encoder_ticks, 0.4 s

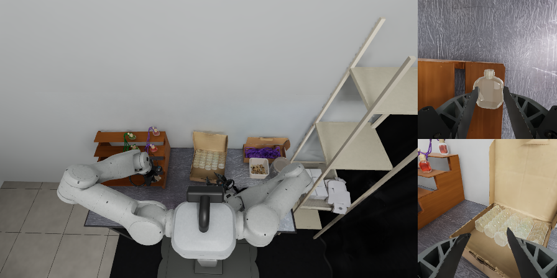R joints -10 -47 -52 -137 58 -23 -73, 323 -12 166, 81 47 -36, 50 -87 -1, 51. L joints -56 -31 91 -117 -42 18 -34, 319 308 123, 8 -12 -99, -100 -7 -7, 35. Camera -170 -35 1308, 54 3 -84, 3 -100 -2
1934,1511,1455,488,2713,1784,1221,51,1406,1694,3084,722,1570,2255,1658,35

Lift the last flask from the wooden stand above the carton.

1934,1511,1455,488,2713,1784,1221,52,1405,1687,3073,722,1567,2252,1651,24
